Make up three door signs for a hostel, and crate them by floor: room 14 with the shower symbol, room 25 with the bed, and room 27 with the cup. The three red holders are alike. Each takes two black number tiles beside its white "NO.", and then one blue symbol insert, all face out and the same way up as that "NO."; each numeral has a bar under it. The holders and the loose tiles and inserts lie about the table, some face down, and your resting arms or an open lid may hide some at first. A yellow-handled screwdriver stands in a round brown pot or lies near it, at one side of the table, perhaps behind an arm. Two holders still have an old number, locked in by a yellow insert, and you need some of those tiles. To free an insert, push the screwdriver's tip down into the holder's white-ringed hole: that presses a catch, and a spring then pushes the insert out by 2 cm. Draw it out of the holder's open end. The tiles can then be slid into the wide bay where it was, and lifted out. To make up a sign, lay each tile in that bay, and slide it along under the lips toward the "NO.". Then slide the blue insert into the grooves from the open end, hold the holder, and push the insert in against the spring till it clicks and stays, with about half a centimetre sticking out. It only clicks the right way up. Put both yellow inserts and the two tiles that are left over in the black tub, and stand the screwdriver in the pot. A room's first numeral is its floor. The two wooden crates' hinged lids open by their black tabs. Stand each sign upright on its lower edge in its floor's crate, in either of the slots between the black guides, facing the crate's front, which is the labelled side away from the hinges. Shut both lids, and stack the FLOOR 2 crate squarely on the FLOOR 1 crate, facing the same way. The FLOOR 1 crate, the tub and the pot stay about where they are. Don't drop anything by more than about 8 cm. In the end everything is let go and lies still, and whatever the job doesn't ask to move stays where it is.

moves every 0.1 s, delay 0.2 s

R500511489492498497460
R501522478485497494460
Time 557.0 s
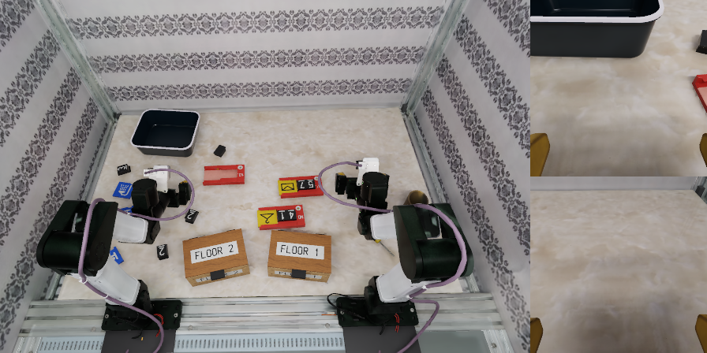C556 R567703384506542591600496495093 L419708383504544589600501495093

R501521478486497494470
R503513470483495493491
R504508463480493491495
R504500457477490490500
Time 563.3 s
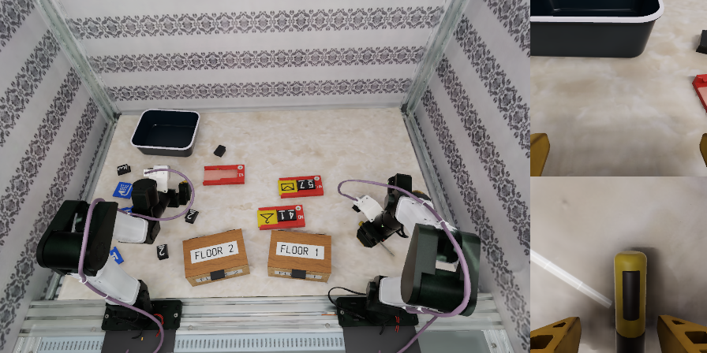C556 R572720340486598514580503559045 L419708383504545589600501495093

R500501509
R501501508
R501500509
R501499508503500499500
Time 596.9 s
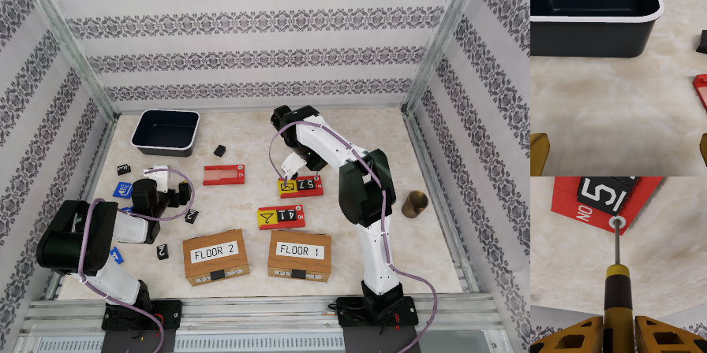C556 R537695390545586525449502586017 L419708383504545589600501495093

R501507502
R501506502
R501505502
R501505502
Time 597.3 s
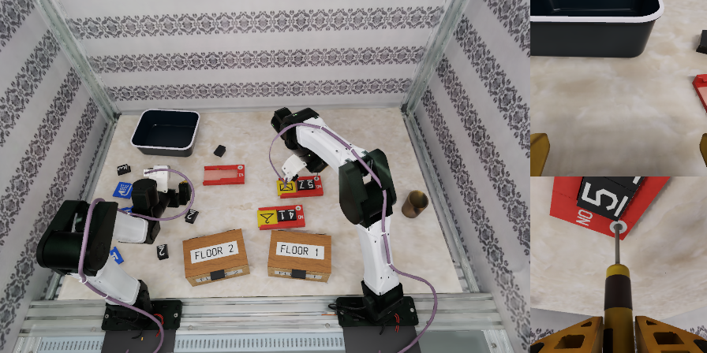C556 R538696390545586525449502586017 L419708383504545589600501495093

R501504502
R500504502
R500504502
R500504502
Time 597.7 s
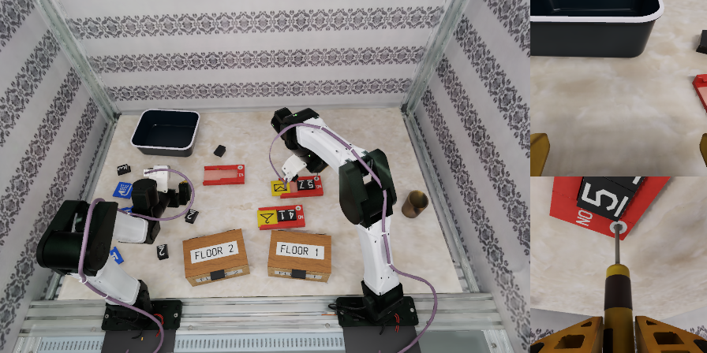C556 R538696390545586525449501586017 L419708383504545589600501495093

R500504502
R500504501
R500504501
R501504501
R501504501
R500504500
R501494497498500498490
R503485493496500497490
R501473498501500500490
R499462501505501502490
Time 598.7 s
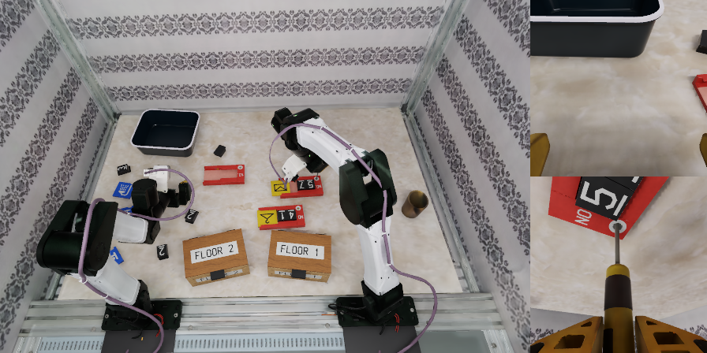C556 R538696390545586525449501586017 L419708383504545589600501495093

R502467491510501504490
R506471482514501506490
R506475481514501506490
R500480489511500505490
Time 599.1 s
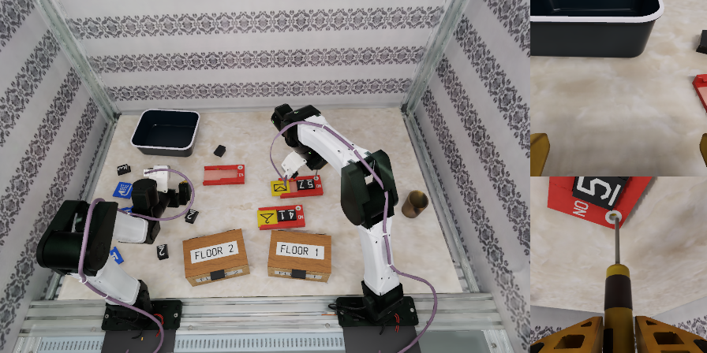C556 R538693390543586528449498586017 L419708383504545589600501495093

R495488498508500503490
R496498497504500501490
R498499494502500500490
R498495495
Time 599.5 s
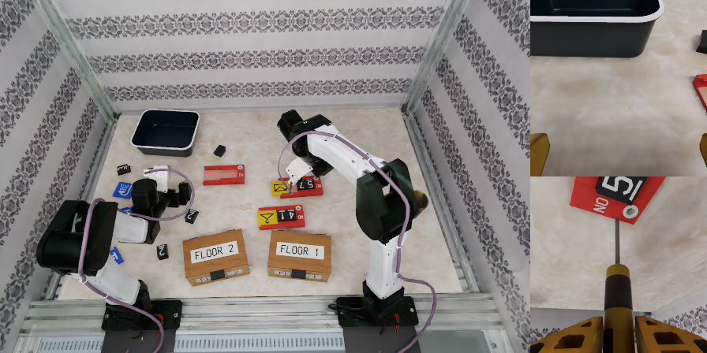C556 R540691385540585533449491586017 L419708383504545589600501495093

R497492497502500500490
R496493497
R495495496
R494497496
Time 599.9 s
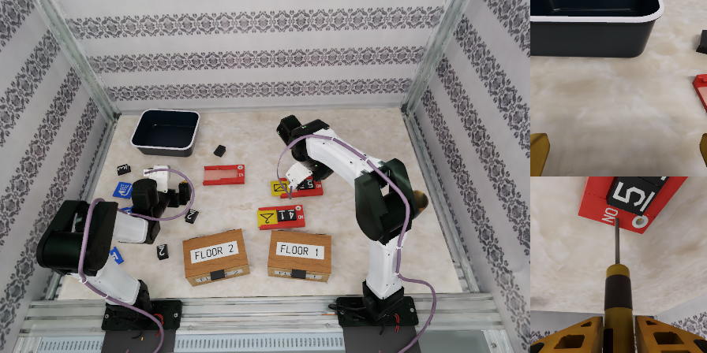C556 R540693383541585532449492586017 L419708383504545589600501495093

R495497496
R496497496
R496497496
R496497496
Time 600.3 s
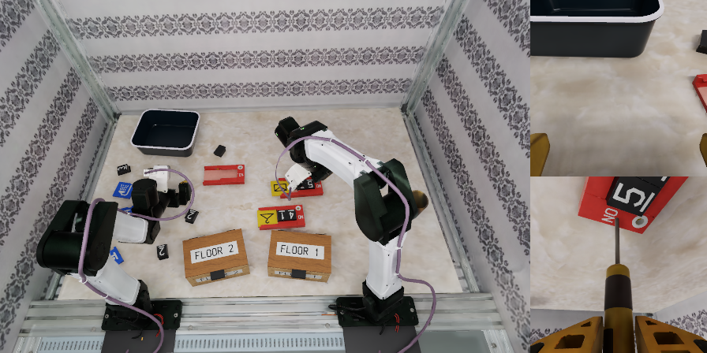C556 R540693383543584534449492586017 L419708383504545589600501495093

R496497496
R496497496
R496497497
R496497497
R497497498
R498497498
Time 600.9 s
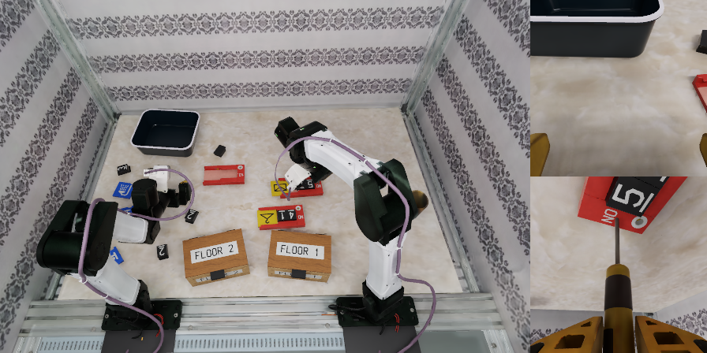C556 R539693383543584534450491586017 L419708383504545589600501495093

R499497499
R500497499
R501497500
R501497500
